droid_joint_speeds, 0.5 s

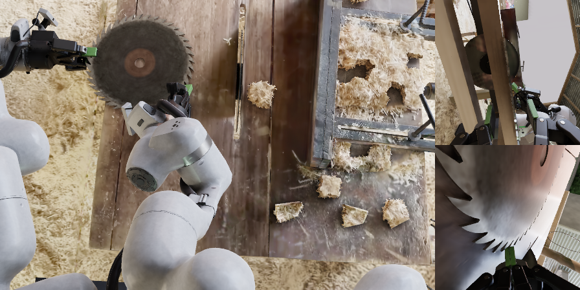R joints -84 -66 124 -113 -48 172 19, 550 97 14, 81 -17 -56, 59 24 77, 0. L joints 22 89 13 -47 -83 66 51, 631 342 -3, 2 -100 0, 0 0 100, 50. Camera 66 -9 1215, 28 2 -96, 6 -100 0

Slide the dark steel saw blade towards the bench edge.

[-0.06, 0.01, 0.05, 0.08, 0.02, -0.05, -0.05, 1.00, 0.00, 0.00, 0.00, 0.00, 0.00, 0.00, 0.00, 0.42]
